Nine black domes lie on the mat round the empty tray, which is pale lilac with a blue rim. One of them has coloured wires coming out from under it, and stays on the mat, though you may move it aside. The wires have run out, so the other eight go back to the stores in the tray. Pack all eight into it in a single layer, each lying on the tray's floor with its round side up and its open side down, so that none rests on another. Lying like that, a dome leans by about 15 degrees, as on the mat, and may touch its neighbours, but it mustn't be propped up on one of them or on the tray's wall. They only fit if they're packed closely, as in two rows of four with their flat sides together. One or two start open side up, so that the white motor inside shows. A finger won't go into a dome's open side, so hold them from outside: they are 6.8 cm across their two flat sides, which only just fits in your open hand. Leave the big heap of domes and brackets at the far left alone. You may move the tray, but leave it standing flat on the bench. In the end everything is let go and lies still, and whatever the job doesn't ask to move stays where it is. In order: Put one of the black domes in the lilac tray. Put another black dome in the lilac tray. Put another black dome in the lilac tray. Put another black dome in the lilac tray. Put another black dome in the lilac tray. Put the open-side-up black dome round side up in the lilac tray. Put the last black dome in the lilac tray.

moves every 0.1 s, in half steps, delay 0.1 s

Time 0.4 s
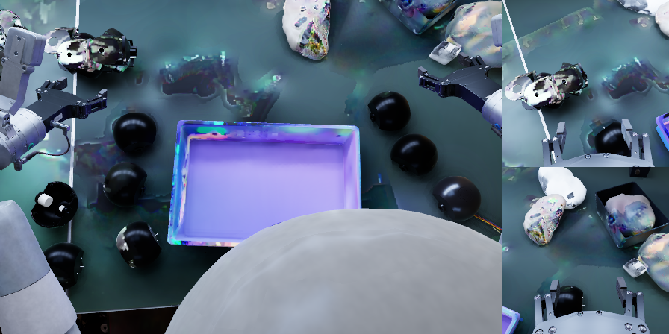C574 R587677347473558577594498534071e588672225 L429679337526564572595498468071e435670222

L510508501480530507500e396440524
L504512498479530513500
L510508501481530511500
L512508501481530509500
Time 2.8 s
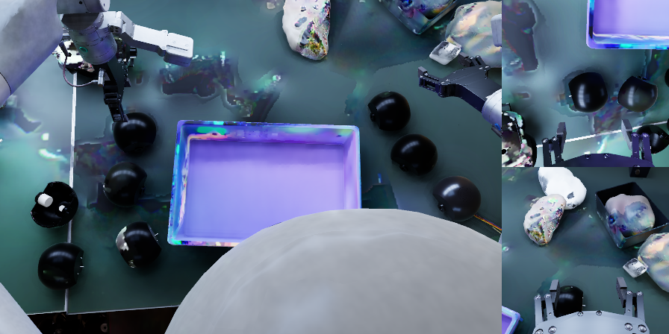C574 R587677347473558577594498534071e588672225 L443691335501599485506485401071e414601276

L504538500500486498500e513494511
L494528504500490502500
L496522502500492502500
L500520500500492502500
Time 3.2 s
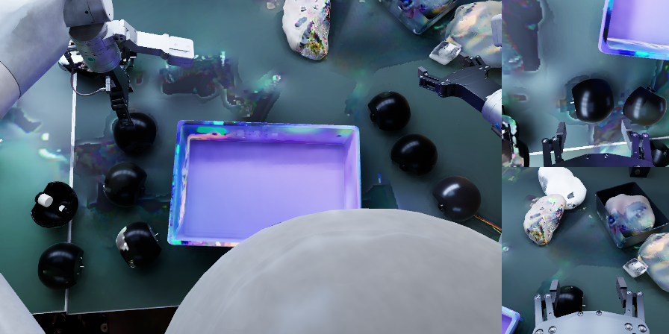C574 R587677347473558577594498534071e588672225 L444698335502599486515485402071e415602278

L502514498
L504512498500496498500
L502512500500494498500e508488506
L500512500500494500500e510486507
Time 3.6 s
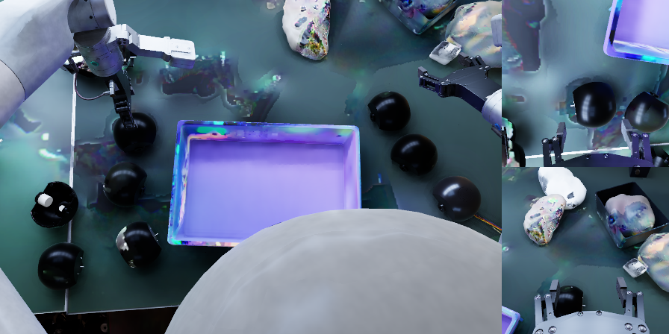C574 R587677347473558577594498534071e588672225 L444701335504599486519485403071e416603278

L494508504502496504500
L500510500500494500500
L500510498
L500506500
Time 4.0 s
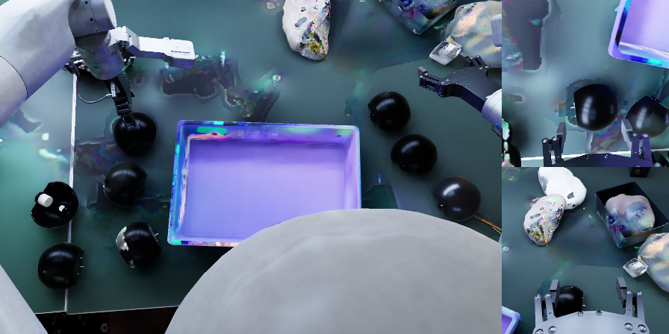C574 R587677347473558577594498534071e588672225 L444703335503599486522486404071e417602279

hold
hold
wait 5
L496504494
L493510490
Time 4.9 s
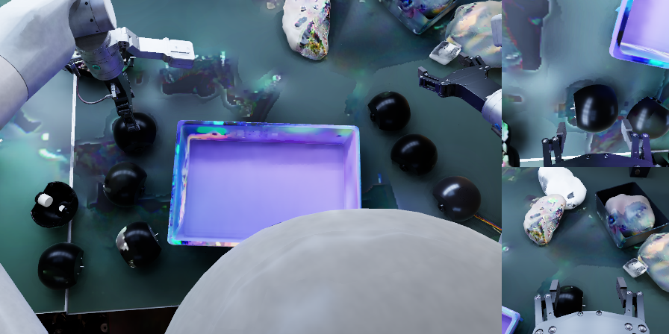C574 R587677347473558577594498534071e589671225 L444704335504599486523486404071e417603279

R498500498496492500500 L485520481
R496502494492484500500 L481528477500498502500
R498502492490476497500 L485528481
R499504490488472497500 L493526488
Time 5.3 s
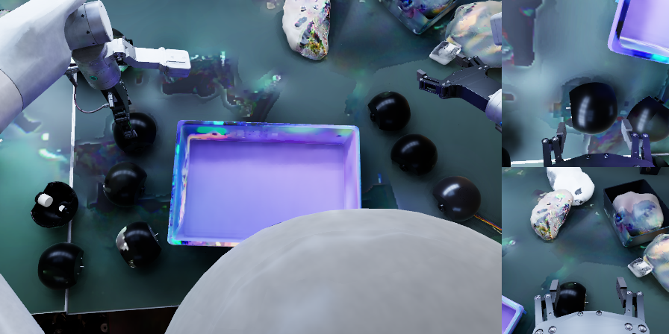C574 R585677346467561572591500542071e594670227 L441708333503599487524486404071e415604277

R501504488486472495500 L496530494
R499504486486472495500 L496534498e513512509
R497504484486470495500e581446515 L500524494e510504507
R497504482486470493500e583440515 L497512490
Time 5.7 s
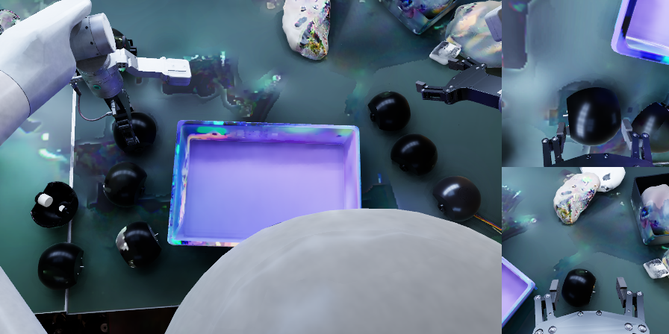C574 R583678342453567557580504561071e607663231 L441714332504599487524486404071e416607278

R505508480487472489500 L499506490
R499506480489470491500 L498506492
R497506482488470493500e557438526 L498510494
R497504482488472493500e556432530 L498512496
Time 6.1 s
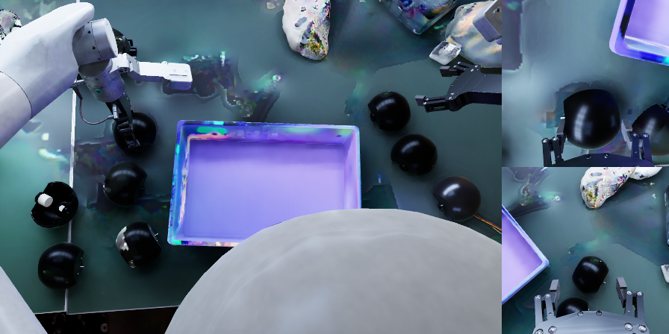C574 R581680338445574539564508576071e620652235 L441715331503599487524486404071e415607277

R507506482489472487500 L498514496506500502500
R499504482489470489500 L500514498516500503500
R497502486491472489500 L498510496518500503500
R497500486491472489500 L498506496516500505500
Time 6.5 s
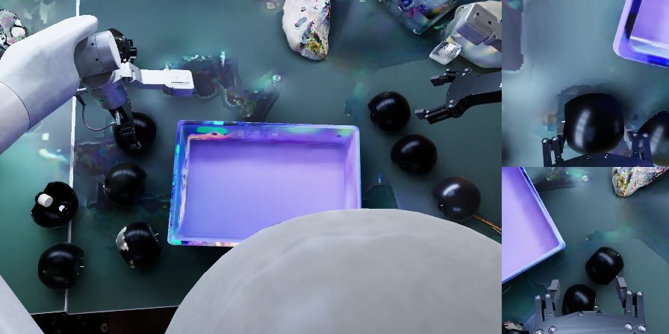C574 R580682333443580519547512588071e628640242 L441718331502600494524494403071e413607276

R501500484491470487500e531416542 L500502496508500502460
R505498486493470486500 L500500494502500500460
R507496490495472486500 L498500498500500500460
R501494490495472488500 L498500498500500500460
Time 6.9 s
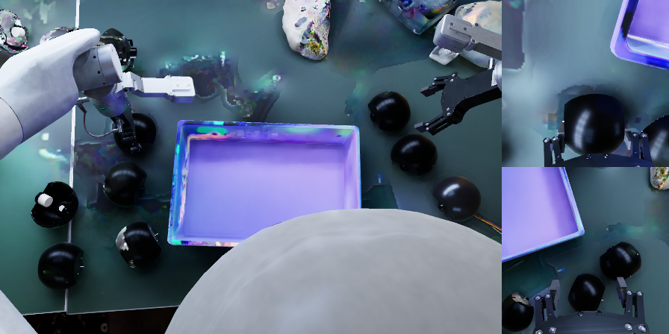C574 R578684328447585500527517595071e633626250 L441718330500600500524500403068e410607273

R500492492495472488500 L498496500500500500460
R500490494497472488500 L498492500
R500488496499470486500 L500482500
R495490492499470486500 L498474502
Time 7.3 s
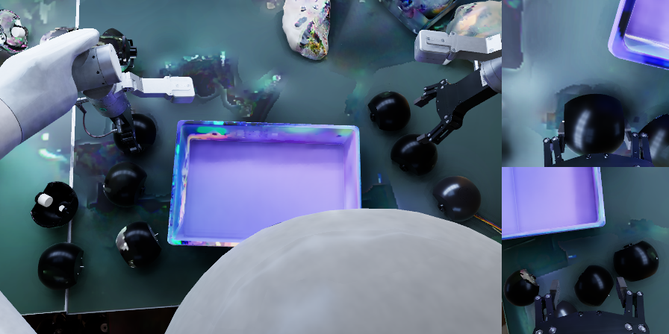C574 R578686323457589484508521597071e633612259 L441717330500600499524499403068e410607273

R492490494499470486500 L498460504
R491494489499470486500 L498450504
R493496492499470486500 L502444502502512502490
R491498485497468486500 L504444498502522502490
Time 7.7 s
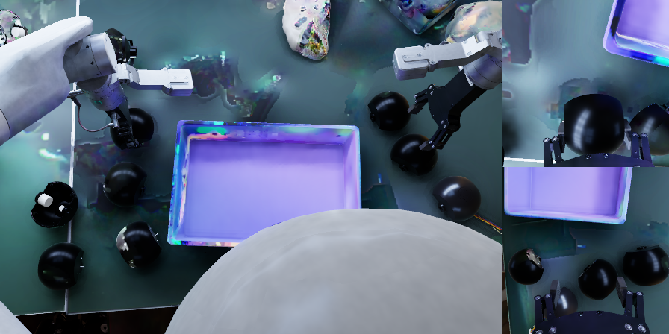C574 R577686319470592474489524596071e629602267 L441709330500600499523499403068e409602272

R493498488499470486500 L523444491500528500490
R491498487501472488500 L537446484500532500490
R495500492500480492500 L531464488502524500490e494486494
R495502490500480492500 L539478482502522500490e498496498
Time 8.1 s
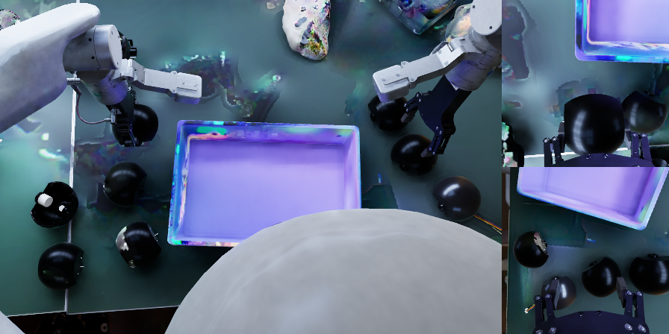C574 R576687316484593468472527592071e624594273 L446699328500600499503499400068e408596271

R497504486499476488500e473466522 L556486471500528500490
R495502488499480490500e473464522 L550488477500524500490
R495498492503480490500 L549492481500524500490
R493502488503476488500 L556496475500530500490
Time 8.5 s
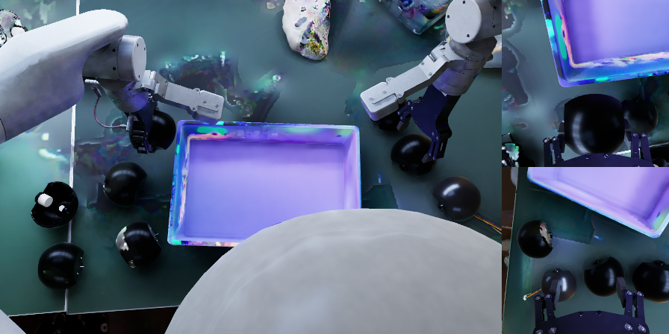C574 R575688314495594466462530587071e619590277 L456697323500600500486500401068e409595272

R493504488500480492500 L550498477500524500490
R495502488500480492500 L548498477502524500490
R497504486501478488500e473474516 L558498474502530500490
R495502488501480490500e473474516 L548498477500524500490
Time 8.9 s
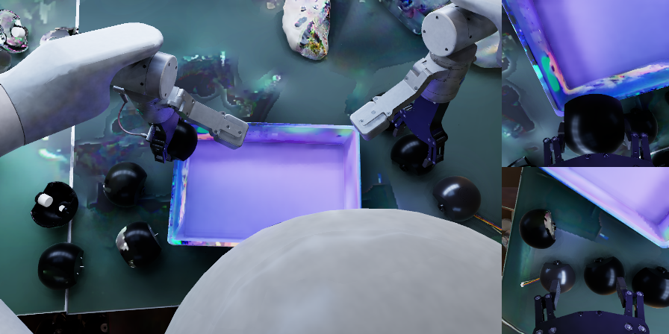C574 R574689311507594467451532581071e616588280 L467697318500600500467500405068e413594275

R497500492503480490500 L547498479500524502490
R497502492503478490500 L558496476502530502490
R495502492502482492500 L552496477500526500490
R497502492502486494500 L549496479500524500490e523504515
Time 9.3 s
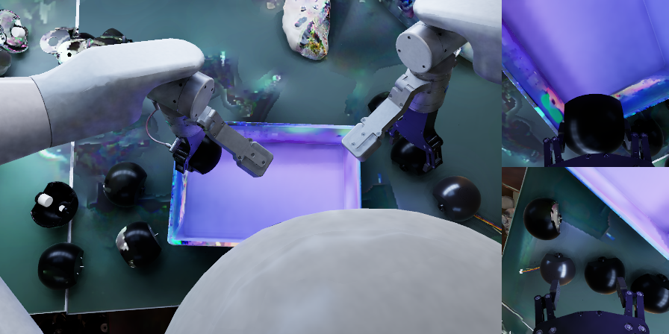C574 R574689309517594470443534575071e612584282 L477697313499600500452499412068e417593278

R498502492502484494500 L558498476502528500490
R498502494502488494500 L552500473500524498490
R503504486502494500500e500488496 L548500475500526500490
R507506476502500504500e517490485 L558500474500530500490
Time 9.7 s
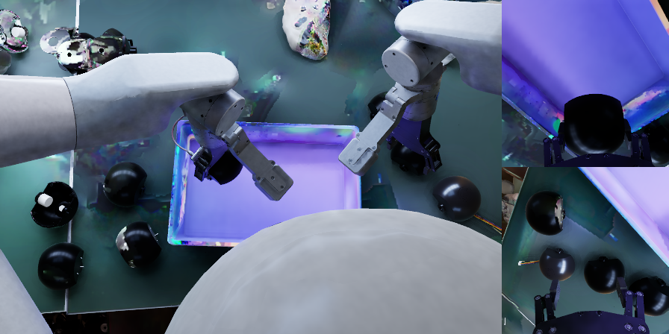C574 R573689308524593473437536569071e610583284 L487696308500600500437500422068e423594282

R507502478500502504500 L550500475500524500490
R510506473502502506500 L548500475500524500490
R514512461501502510500 L558500472500530500490
R514508463500502508500 L550498475500524500490
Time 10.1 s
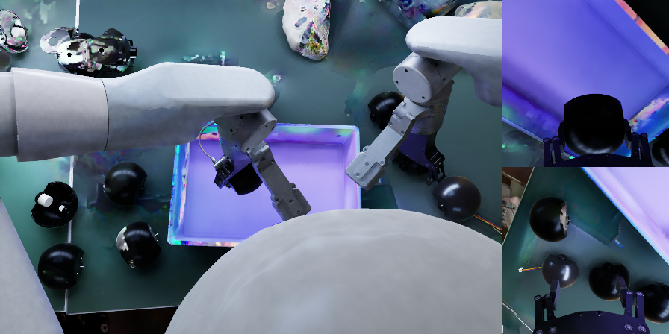C574 R575691302520595474436532570071e615582279 L499697303500600500422500437068e432593286

R515510457502502508500 L548500477500524500490
R517514447503502510500e560530444 L558500474500530500490
R515510453502502508500e555536449 L550500477500524500490
R511514447499504510500 L549500479502524500490
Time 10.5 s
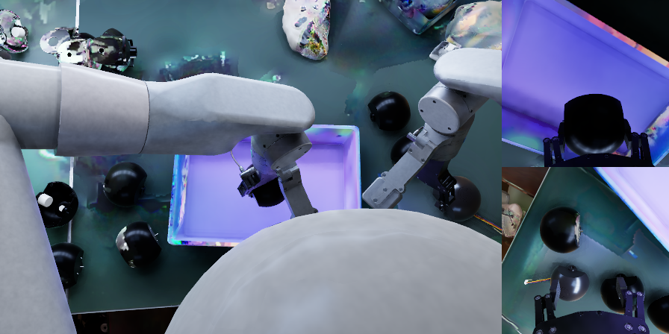C574 R578693293514596476434527570071e624585271 L510697297500600500412500453068e441594289

R516520439501502510500 L558500476502528502490
R515516449500502508500 L550498477500524500490
R511516457500502508500e538542440 L545500479500524500490
R512520461502502508500e538550434 L547502479500524500490
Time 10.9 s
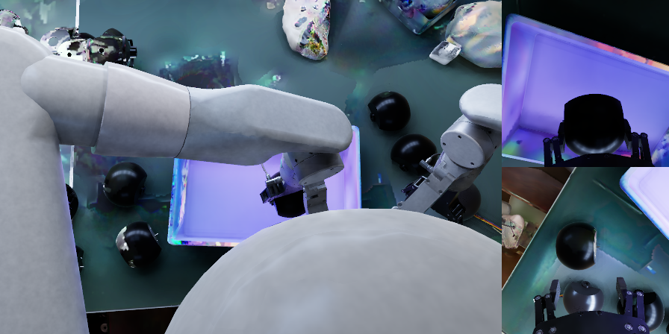C574 R581697283508597477433523571071e632591260 L520696293500600500405500470068e451594291

R509524452497504510500 L548502477500522500490
R506514472500504506500 L527500490502512500490
R503516482500502504500 L523502491502514500490
R503520486500502506500 L523504491500518500490
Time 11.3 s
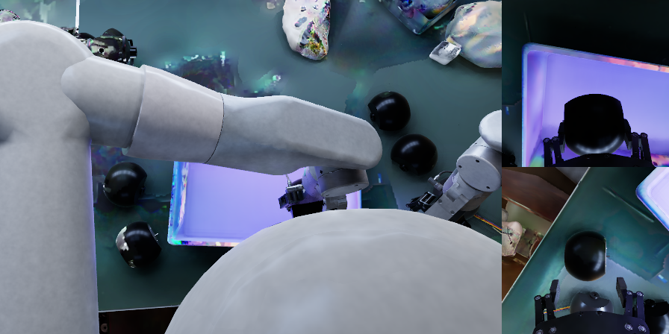C574 R583700277504597477433519572071e637597251 L528697289500600500402500482068e458595292

R503520484e510522475 L521504489500518500490
R505516488500502504500e507522476 L516504495500514500490
R503516482 L514502495500510500490
R502510492 L508502498
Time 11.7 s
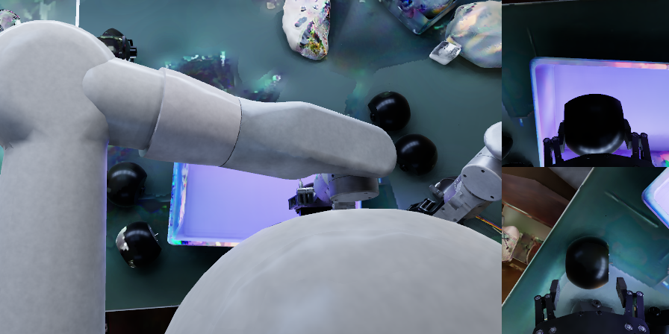C574 R583703275500597477433517573071e639600247 L532698287500600500400500494068e462595292

R502510496500500502500 L506504498502506502490e502516500
R502512498502500504500 L506506498502510502490e504518500
R502512496 L510506493498512500490
R502512496500502504500 L508506498500512500490
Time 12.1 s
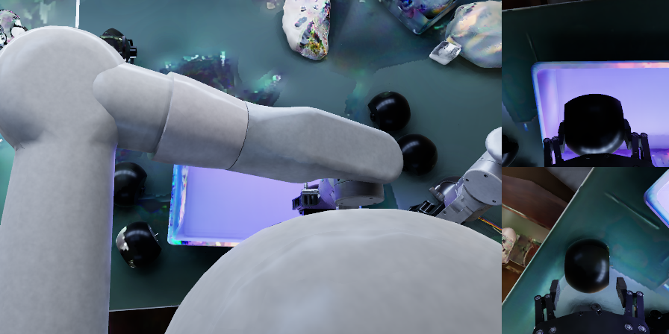C574 R583705275498598478433515573071e639600246 L534698286500600500400500500068e464597292

R502510498 L504506500500508500490
R502506498
R502504498
hold
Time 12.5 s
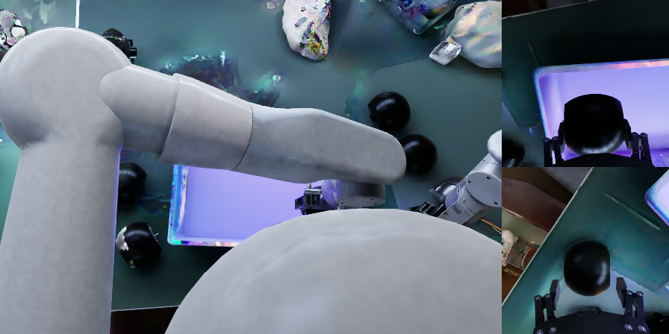C574 R583707274496598478433514573071e639601245 L535699286500600500400500505068e465598292

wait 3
R504502502 L506510502
R508504506500498500500 L510522505
R513510509500496500500 L510540505
R515514509500496500500 L510554505
R508516504500496500500 L504550500500498500490e502554498
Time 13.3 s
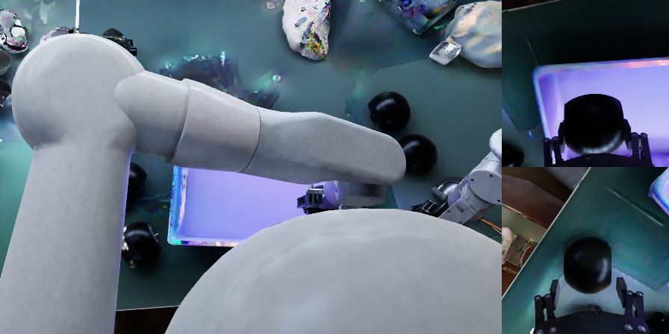C574 R585708275496598478432514572071e639601245 L537704287500600500400500505068e467601292

R502516502 L500538498e494552498
R498524498 L502530494
R496532496e495516516 L502526496
R501522490e498516504 L500524498
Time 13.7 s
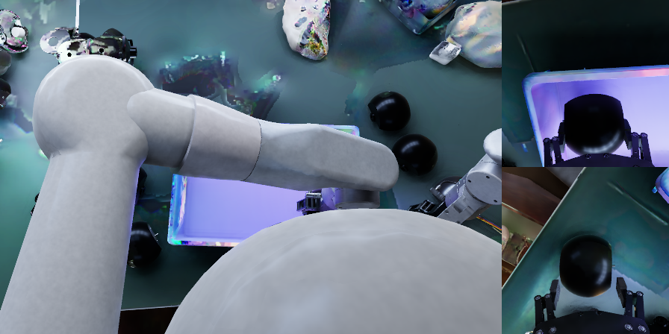C574 R586712277496598479431513571071e638601248 L537713288500600500400500504068e468610291

R503514484 L498520498e494530496
R504506492 L498514500e490530495
R504504494 L500510496
R502508496 L502504500500500500514
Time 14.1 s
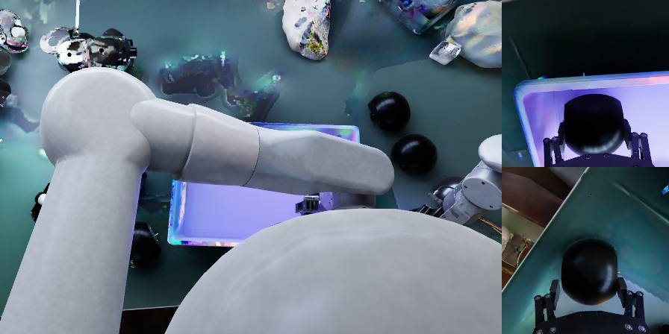C574 R586715275497598478431513571071e638603248 L537717287500600500400500505068e467614291

R498512496
R498512498506500504500
R498512498511502511500 Le492514498
R498508492511504513500 L500496498e490512499
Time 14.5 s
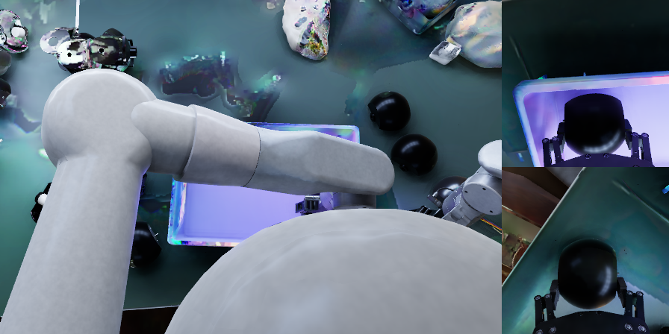C574 R586717275494598482430509571071e639603246 L537717288500600501400500505070e467615290

R500506494511504513500 L500492496
R500504496508504506460 L500484498
R502502494502502502460 L498476502
R498500496500500500460 L500460504
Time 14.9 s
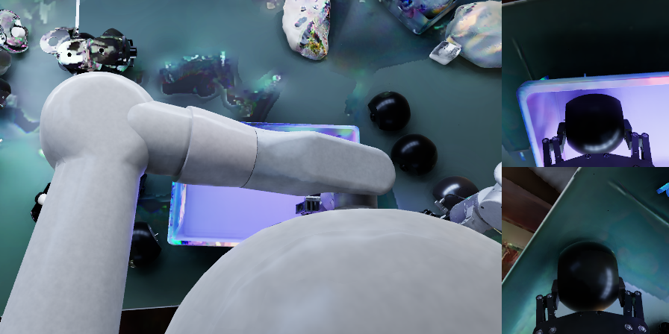C574 R586718275487599489432500573068e640603239 L537715287500600500400500505070e466616290

R498500498498500500460 L500448504
R498496498498500500460 L486446501500494500500
R500492498 L470450500500490500500
R498484500 L450464497502488500500
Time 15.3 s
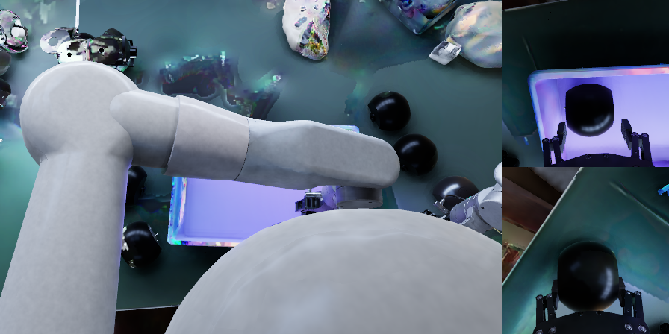C574 R586718274488598488431500573068e640603239 L535706286500600500400500502070e462611291

R498480502 L436476494502486500500e442460502
R498482504 L442484494500490500500e452460501
R498472504 L440490498502490500500
R498462504 L432494494502488500500
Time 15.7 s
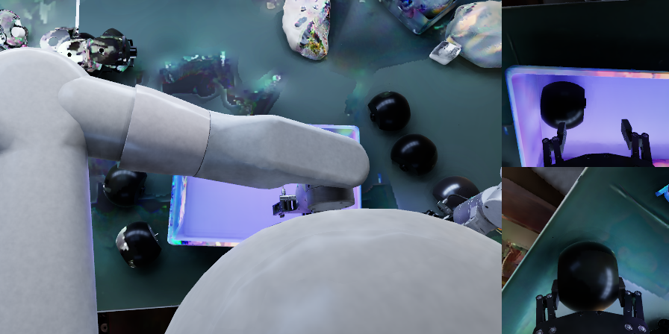C574 R586716274488598488431501573068e641603237 L526702285500600500400500494070e453605292

R498462506 L434496492500488502500
R494460508502496500490 L434498494500488502500e451470489
R491454509502490500490 L430498492502488500500e447466485
R489456511502488502490 L430498496502490502500
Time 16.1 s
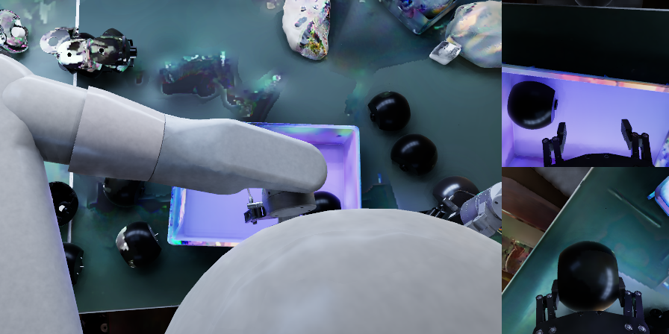C574 R586707274488598487430501571068e641602232 L511701283500600500401500484070e441600290

R474458524502484502490 L432498492500488502500
R460458538502480500490 L430498492502486500500
R455460539504480500490 L436498492502488500500
R451474543502480500490 L436498492500490502500
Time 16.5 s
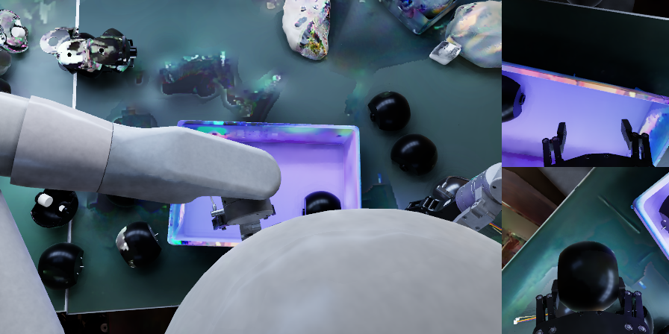C574 R580699278489598486422501562068e641602237 L497701281500600500403500475070e428597285

R445486547502480500490 L432498494500488502500
R447492549502480500490e475510583 L434498492500488500500
R445494547502480500490e471512578 L434498492502488500500
R444504537498478500490 L430498492500488502500e443488454
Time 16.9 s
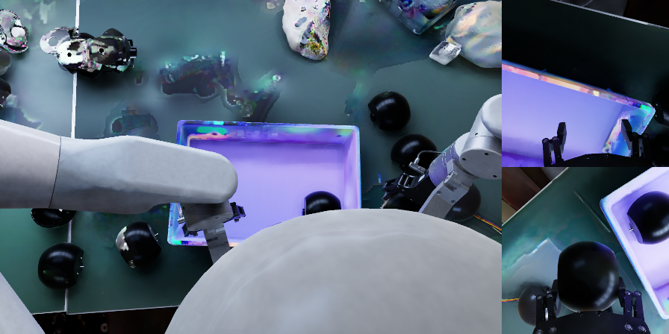C574 R570696288491599486414499551068e636601253 L484701279500600500406500466070e416595278

R446502539498478500490 L434498492500488502500
R443498543500480500490 L434498492502488502500
R441498544500480500490 L432498490500488502500
R443498543500480500490 L436500492500488502500e444514434
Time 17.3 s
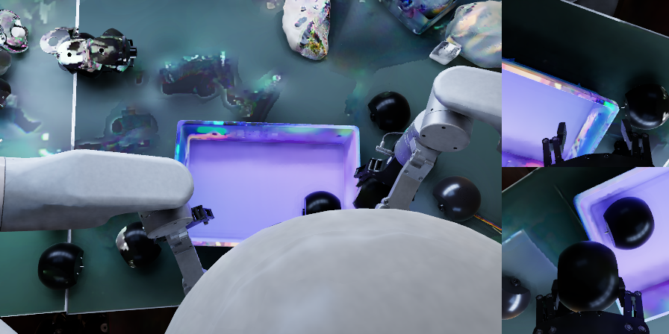C574 R559697296493598484408500538068e628602268 L470701277498600499409498458070e405593268

R445498543500480500490e440478568 L438502492500488504500e448522433
R445500541500480500490e436472564 L443504486496488504500
R451496545504482498490 L446504491498490504500
R466496528502488500490 L462502498500494504500
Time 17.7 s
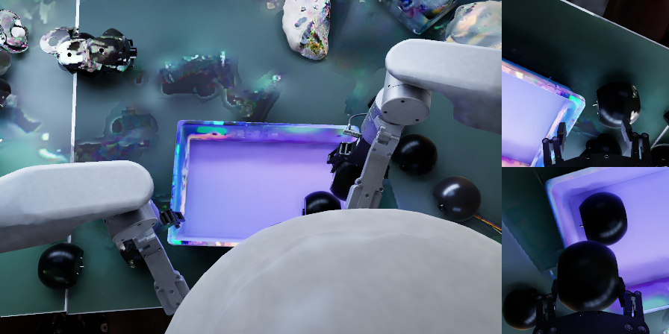C574 R550697303495598483404500527068e618600280 L459702275497600498412496452070e397595256

R473500520500488500490 L470504498498496504500e484518471
R473502520500486500490e458478529 L470508498498496506500e486522475
R473502518500488500490e456472527 L474510496498494506500
R481498521502490498490 L480506499498496504500
